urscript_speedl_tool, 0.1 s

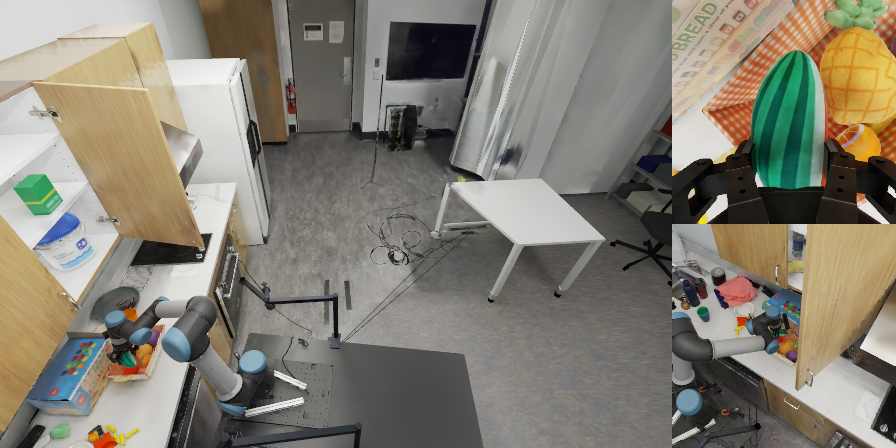R -998 1485 756, -17 98 -12, 62 20 76, 46. Camera 1821, 0 65 76, 100 0 0

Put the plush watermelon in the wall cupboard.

speedl(in_tool([-0.002, -0.001, 0.031, 0.00, 0.00, 0.00]), a=5)
rq_move(238)
